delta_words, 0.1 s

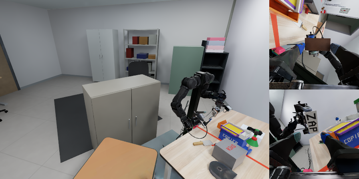R 650 645 945, 92 -34 19, 35 49 -80, 61. L 705 614 947, -60 43 -68, -17 -89 -42, 80. Camera 843, 0 39 92, 100 0 0

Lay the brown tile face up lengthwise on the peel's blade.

R right 2 up 1 tipaway 0 open 1 L left 2 up 4 away 2 tipaway 3 ccw 6 tipleft 8 close 7
